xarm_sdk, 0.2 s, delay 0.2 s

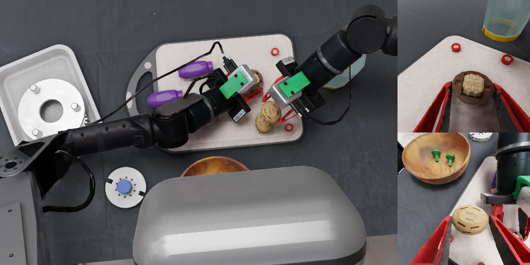R 344 -136 108, -34 61 -71, 88 48 -1, 45. L 421 -104 24, 42 -76 -50, -88 -48 0, 45. Camera 154 39 1038, 17 -2 -99, -12 -99 0
right.set_servo_cartesian([344.2, -135.7, 107.7, -178.9, -44.4, 118.0])
right.set_gripper_position(418)
left.set_servo_cartesian([420.7, -103.9, 24.1, 179.9, -60.3, -61.3])
left.set_gripper_position(421)

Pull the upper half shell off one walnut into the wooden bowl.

right.set_servo_cartesian([245.7, -88.4, 97.0, -180.5, -38.0, 118.4])
right.set_gripper_position(243)
left.set_servo_cartesian([420.6, -104.0, 24.2, 179.9, -60.3, -61.3])
left.set_gripper_position(247)
